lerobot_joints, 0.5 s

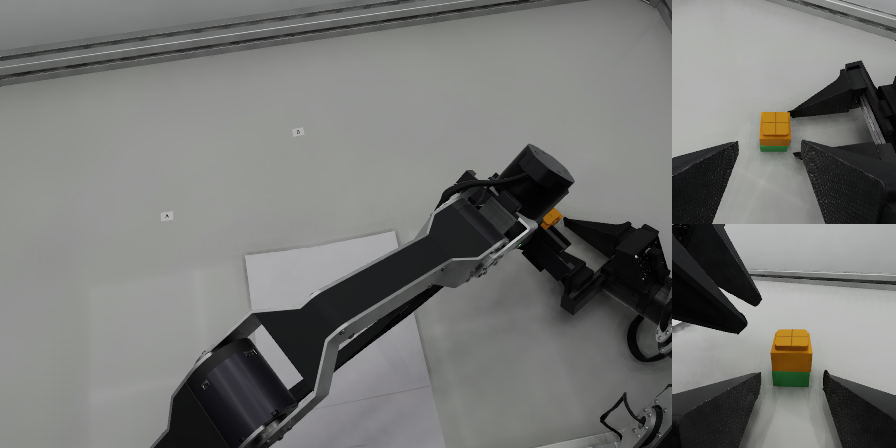R joints -38 120 12 66 -58 -37, 293 -331 20, 83 43 -36, 46 -89 0, 52. L joints -62 145 118 -17 0 0, 307 -280 70, 33 -63 -70, -88 -47 0, 52. Camera 36 32 722, 43 -8 -90, -19 -98 0
{"right_j1.pos": -38.3, "right_j2.pos": 119.8, "right_j3.pos": 12.5, "right_j4.pos": 66.0, "right_j5.pos": -57.7, "right_j6.pos": -37.1, "right_grip.pos": 59, "left_j1.pos": -62.2, "left_j2.pos": 144.7, "left_j3.pos": 117.7, "left_j4.pos": -17.5, "left_j5.pos": -0.2, "left_j6.pos": 0.4, "left_grip.pos": 60}

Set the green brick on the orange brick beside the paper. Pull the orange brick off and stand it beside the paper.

{"right_j1.pos": -35.4, "right_j2.pos": 123.4, "right_j3.pos": 13.0, "right_j4.pos": 71.7, "right_j5.pos": -55.4, "right_j6.pos": -33.9, "right_grip.pos": 59, "left_j1.pos": -62.3, "left_j2.pos": 153.5, "left_j3.pos": 129.7, "left_j4.pos": -20.6, "left_j5.pos": 0.1, "left_j6.pos": 0.7, "left_grip.pos": 59}
